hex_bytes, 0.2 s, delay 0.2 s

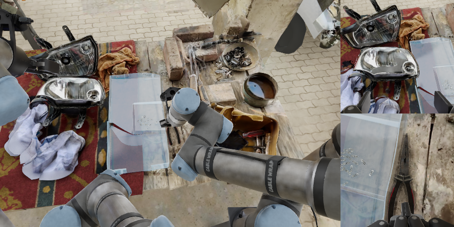R 32 836 432, -8 96 25, 95 0 32, 0. L -349 494 413, -1 87 49, 100 1 -1, 88. Camera 923, 2 87 50, 100 -2 0

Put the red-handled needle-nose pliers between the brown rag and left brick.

8067FD803800800800FEF800800800800800800000
